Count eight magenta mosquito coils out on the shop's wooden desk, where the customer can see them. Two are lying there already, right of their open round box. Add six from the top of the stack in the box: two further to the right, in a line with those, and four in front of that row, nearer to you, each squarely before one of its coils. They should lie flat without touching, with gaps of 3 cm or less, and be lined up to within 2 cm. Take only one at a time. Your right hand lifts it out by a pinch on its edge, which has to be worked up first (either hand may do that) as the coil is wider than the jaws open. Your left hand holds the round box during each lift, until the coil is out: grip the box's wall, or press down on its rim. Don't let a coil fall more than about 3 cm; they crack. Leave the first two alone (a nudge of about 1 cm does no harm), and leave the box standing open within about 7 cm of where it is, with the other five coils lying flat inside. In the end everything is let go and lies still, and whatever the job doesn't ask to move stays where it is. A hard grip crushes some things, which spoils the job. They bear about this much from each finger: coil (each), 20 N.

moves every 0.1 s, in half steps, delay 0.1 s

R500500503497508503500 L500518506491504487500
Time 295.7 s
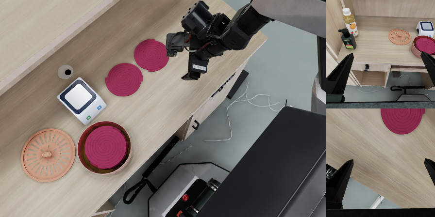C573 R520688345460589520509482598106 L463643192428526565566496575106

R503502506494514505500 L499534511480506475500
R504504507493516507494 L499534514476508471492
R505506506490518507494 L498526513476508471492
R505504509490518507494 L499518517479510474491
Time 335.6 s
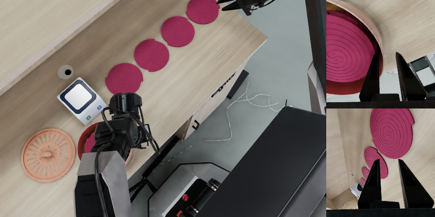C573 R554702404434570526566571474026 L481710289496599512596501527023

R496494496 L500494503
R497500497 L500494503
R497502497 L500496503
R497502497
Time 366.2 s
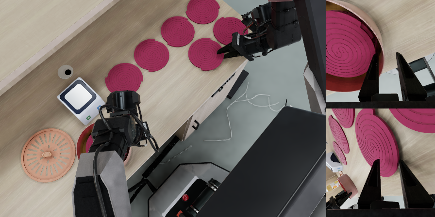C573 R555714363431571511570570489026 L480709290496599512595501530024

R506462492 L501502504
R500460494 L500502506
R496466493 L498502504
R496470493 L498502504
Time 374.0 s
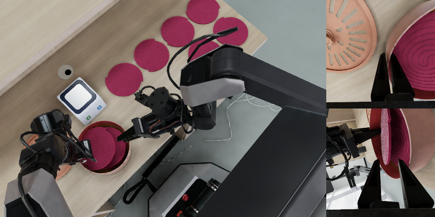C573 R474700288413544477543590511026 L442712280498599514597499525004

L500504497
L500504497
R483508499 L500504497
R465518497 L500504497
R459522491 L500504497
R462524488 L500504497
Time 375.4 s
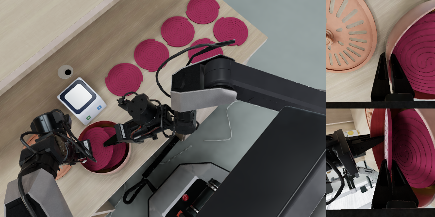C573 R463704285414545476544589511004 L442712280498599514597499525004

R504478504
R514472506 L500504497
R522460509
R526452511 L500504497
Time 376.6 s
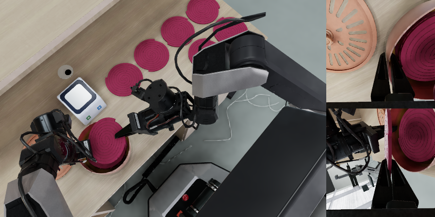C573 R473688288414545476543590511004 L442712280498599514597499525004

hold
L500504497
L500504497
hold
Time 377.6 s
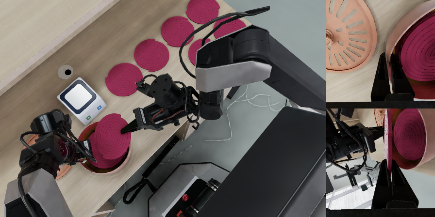C573 R480688295415549478547587512004 L442712280498599514597499525004

R543494553503504489500
R544496554503504489500 L500504497
R544498557502506487500
R544498554502506487500
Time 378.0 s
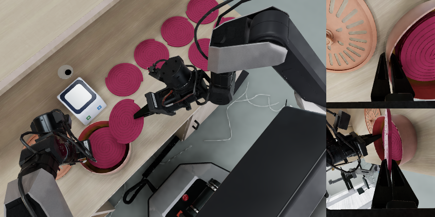C573 R488688304419555480554583512004 L442712280498599514597499525004

R544500554503506486500 L500504497
R544502554503506486500
R544502554503506486500 L500504497499500501514
R544504554503506486500 L500504497499500501509
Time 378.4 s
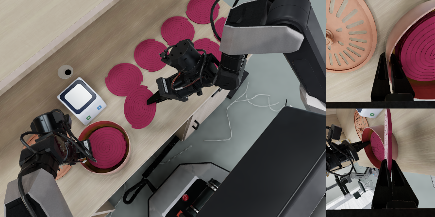C573 R498689316425565485563576513004 L441713279497599513597500525010

R544506554502506487500 L501476499500500500505
R544506554502506490500 L500438506
R543508556502506490500 L498422513
R544510554500504492500 L501428516507500502500
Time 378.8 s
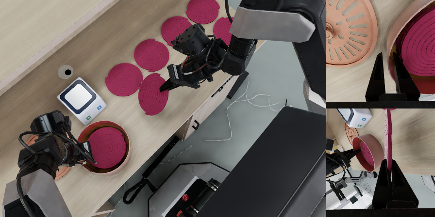C573 R507691326430570487569571512004 L441706279497599512597500526013

R541510554 L512452513
R541510557 L519470512
R543516556 L540482517503500500508
R544522554 L558488522503498500508
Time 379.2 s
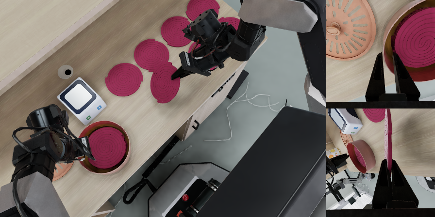C573 R514692335430570487569571513004 L444702280496599512596500528016

R538532544 L572490526503500500509
R529538538 L574488527503500500505
R520542525 L570488526
R513542518 L568490527
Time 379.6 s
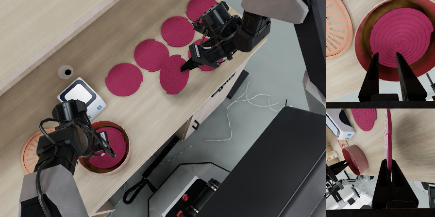C573 R520698342430571488570571512004 L458702284496599512596500529024

R515532508499500499509 L564492526503500500500
R518524505499500499509 L563494524
R521526505499502499515 L558492522
R523532501499502499510 L557492521501500499500
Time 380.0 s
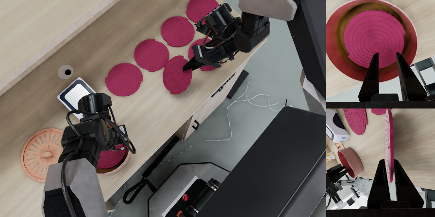C573 R523703344430570489569571513018 L470702288496599512595500531024

R523538498497500497510 L553492519
R523540498497500497506 L550492519
R518542499 L538498514
R520544498 L528502513
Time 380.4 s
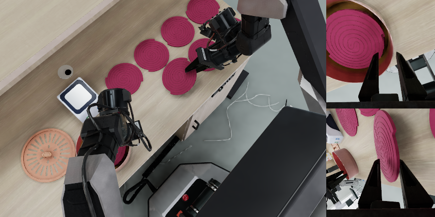C573 R526708345430571489569571513026 L478703290496599512595500531024

R516542496 L515506508
R513540496 L508508506
R520526498 L505508506
R530512500 L504510504
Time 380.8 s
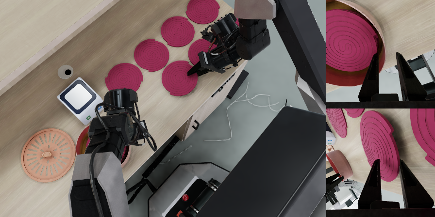C573 R528714345430571488570571513026 L479706290496599512595500531024

R525490501 L504510504
R516474499 L503508506
R506462497 L503508506
R502460496 L501506504
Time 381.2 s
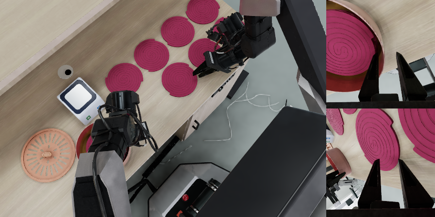C573 R532711345431571488570570512026 L480709290496599512595500530024

R499464493 L501506504
R496470493 L500504503
R495482494 L501500504
R495486494 L500498506
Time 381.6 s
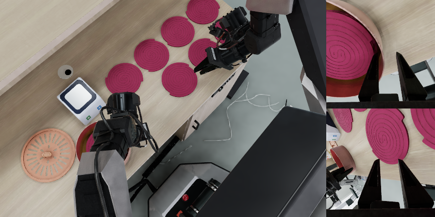C573 R532705344430571489570571512026 L480711290496599511595500530024

R498488491 L500498506
R496486490 L500498506
R497492494 L500496506
R497492494 L500496506
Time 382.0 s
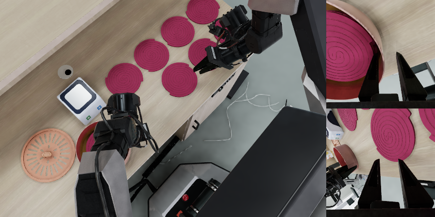C573 R531703343430570488569571512026 L480712290496599512595500530024

R496492493 L500496506
R496490493 L500494506
R497496494 L500492506
L500490506
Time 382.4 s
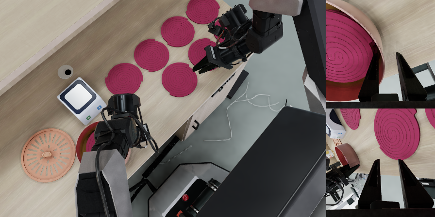C573 R530701342430570488569571512026 L480713290496599511595501530024

L500490506
L498492504
L498494504
L500496503
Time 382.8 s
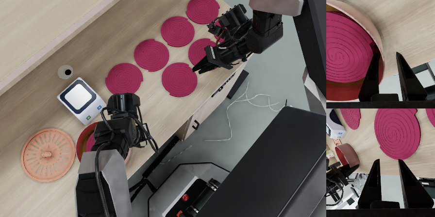C573 R530701342430570488569571512026 L480712291496599512595500530024

hold
hold
R497500497 L500498500501500499521
R495500494 L500498500501500499522
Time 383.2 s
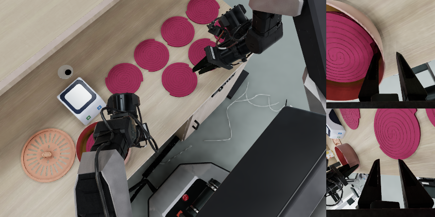C573 R530701342430571488570571512026 L480712291496599513595500530035

R492498494 L499500499500500500532
R492496494 L501502499500500500522
R492496494 L501504499500500500517
R492496494 L500502500500500500507
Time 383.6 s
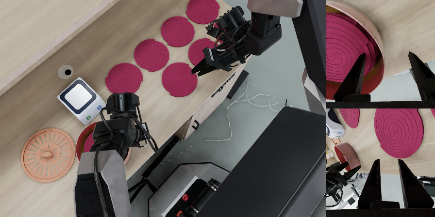C573 R529701340431571488570570511026 L480712291496599513595500530069

R492498494
R490496495
R489496494 L500474500
R489496494 L500446500
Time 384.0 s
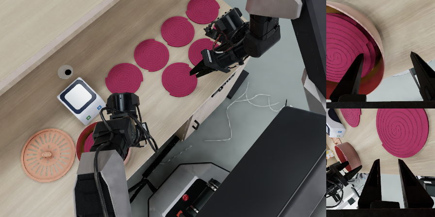C573 R528701339431571488570570511026 L480711290496599512595500530072

R480494484 L497438503501500501490
R471494475 L495442507503500500490
R462490464501498504500 L489468499501500499487
R459490461500496506500 L479484495501500499492
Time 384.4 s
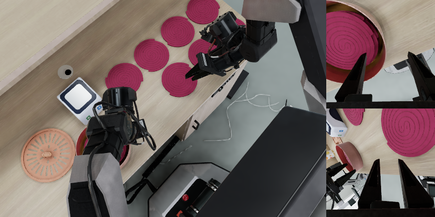C573 R523700335430571488570571510026 L478701291496599513595500530059

R458492460500496506500 L455496487500502500476
R458492460500496506500 L434498481500500500479
R458494457500494508500 L424498480501498501474
R459496459498496507500 L424498480501500501483
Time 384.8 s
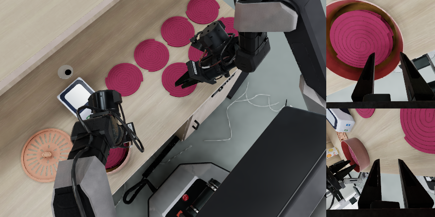C573 R514698327427567487566574512026 L468701287496599513596501528028

R461498457497496506500 L430498480500500500489
R458496457498496507500 L433500480
R458496460500496508500 L436498480500500500500
R458498460500494508500 L437498482
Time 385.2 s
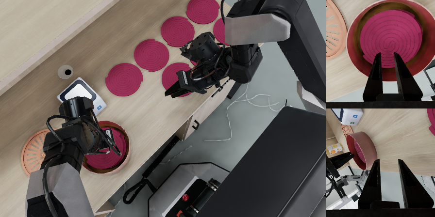C573 R507697319425564485563577511026 L455702283496599512596501527017

R456498461500494508500 L443498485
R455498460498496510500 L447498486
R457498458498496510500 L455502487
R458500460500496508500 L461506490
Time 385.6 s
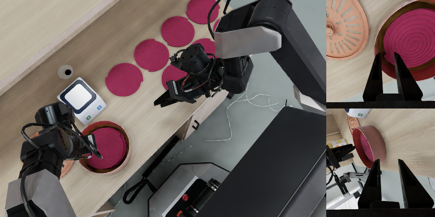C573 R499696311422560482558580512026 L444702281495599513596501527017

R459500461500496508500 L476512495
R461498463500496508500 L489518497
R462498464498496507500 L499522499
R462498467498496507500 L500522500
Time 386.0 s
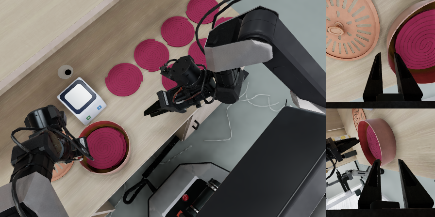C573 R492696304420556480554583512026 L441704280495599513596501528017

R463498469500496508500 L500522500501502499491
R465500470498498507500 L501522499501502499491
R467502470500498506500 L500520497
R469502472500496506500 L500520497
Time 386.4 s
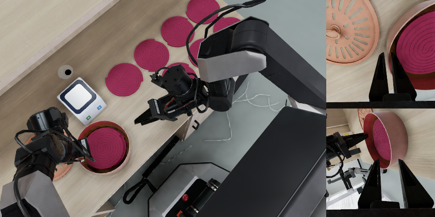C573 R485696298418552478551585513026 L441708280496599514596500527007

R470502473500498506500 L499518499
R471504477498498504500 L499518499
R473506476 L500518500
R474506480498498504500 L500516500
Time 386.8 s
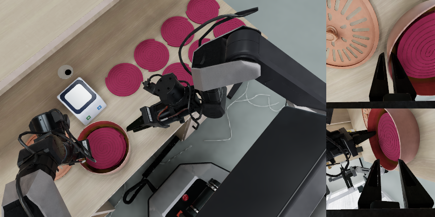C573 R480696294416550477548587513026 L441711280496599514596500527007

R477508481 L500516497
R480510484500500503500 L499516499
R485506489 L500510500
R488506492 L500506500
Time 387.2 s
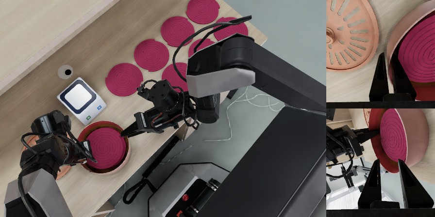C573 R477697290416549476547587512026 L441713279496599513596500527007

R486506494
R488506492500498503500
R489508494
R490510495
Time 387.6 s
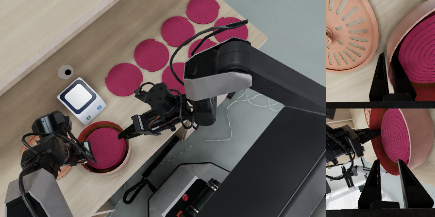C573 R475698290416548476546588513026 L441714279496599513596500527007

R490510495 L500502500500500500493
R492510494 L500504500500500500493
R493506498 L500504500
R496502498 L499504499
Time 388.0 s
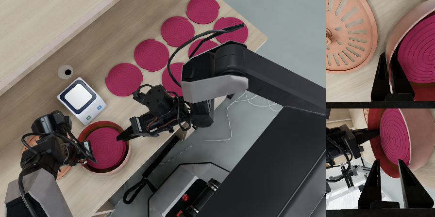C573 R474700289416548476546588513026 L441713280497599514596499527004

L500504500
hold
L499504499
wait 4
R518496519 L500500500
R537492537 L500496500
R549492550502502496500 L500496500499500501514
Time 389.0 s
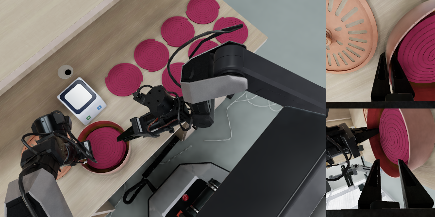C573 R478700292416549475547587513026 L441714280496599514596500527006

R547486555 L500494500499500501507
R545482549503502497500 L503488500500500497505
R543486547 L503478500
R539486543502500496500 L503454503
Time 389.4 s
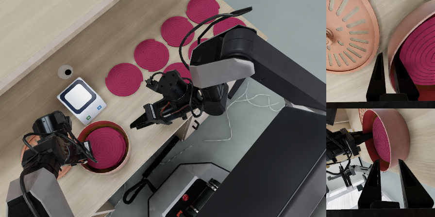C573 R485698299417550476548586514026 L441714279495599513596501527012

R539488543 L503430503
R536486540500502497500 L504426507
R535488538 L508436509
R533490533502502496500 L521458505
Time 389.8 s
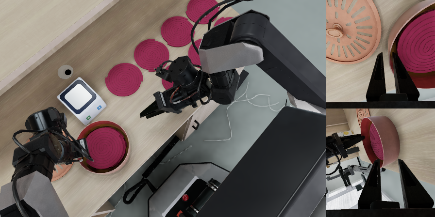C573 R492697307418552476550585514026 L440704280495599513596501527012

R531490531 L528474507500504497500
R528488528 L549482509500506497509
R528490528 L567486512501508499509
R526494525500500497500 L580488514500512497509
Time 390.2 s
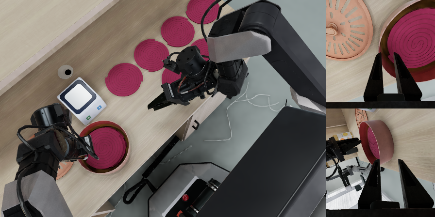C573 R497695312419553477551585515026 L448703281496599513597501525020

R523494522 L580488514502512496505
R519492521 L574488513502510496500
R520492519 L572488510500510497500
R514496512 L569488513501510499500
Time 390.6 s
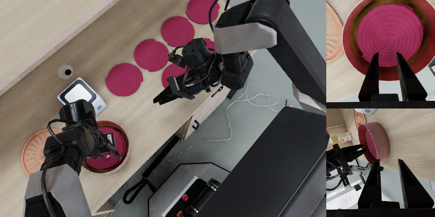C573 R501695316419554476552584515026 L461703283497599513598501518024

R507498505 L567488512500508497500
L563490510500506497500
L559492508500506497500
L555494507
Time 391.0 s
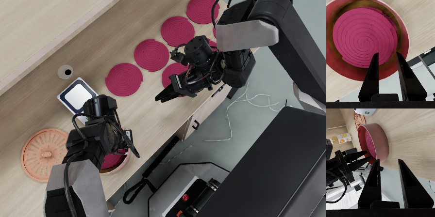C573 R501695316419554477552584515026 L472702286497599514599501514024

L551492505
L538498503
L528502504
L515508502
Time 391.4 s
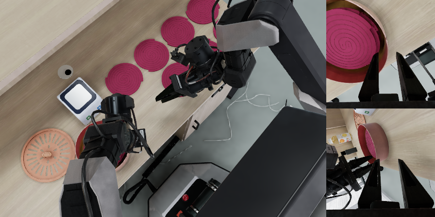C573 R502694316419554477552584515026 L479704287497599513599501513024

L510510499
L507508499
L506508497
L506508497
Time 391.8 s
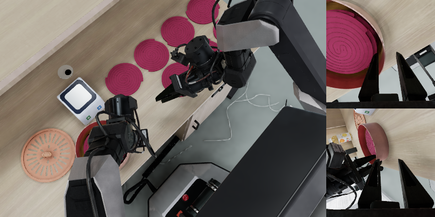C573 R502694316419554476552584515026 L480707287497599514599501514024

L504508496
L504506496
L503506497
L501506499
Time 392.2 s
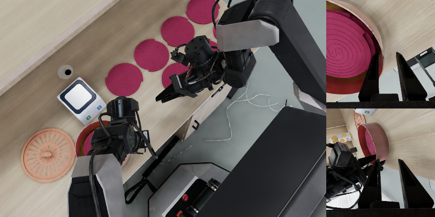C573 R502694316419554476552584515026 L480710287497599514599501513024

L503506497
L503504497
L503502497
L501500499
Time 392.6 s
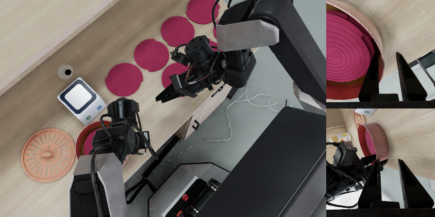C573 R502694316419554477552584515026 L480712287497599514599501513024

L501498499
L501494499
L503490500
L503490500
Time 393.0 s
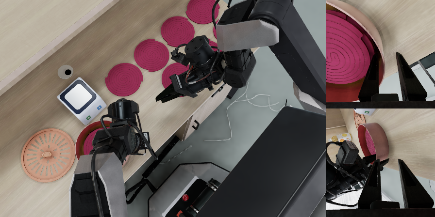C573 R502694316419554476552584515026 L480713287497599513599501513024

L504490499
L503490497
L501492499
L500494500
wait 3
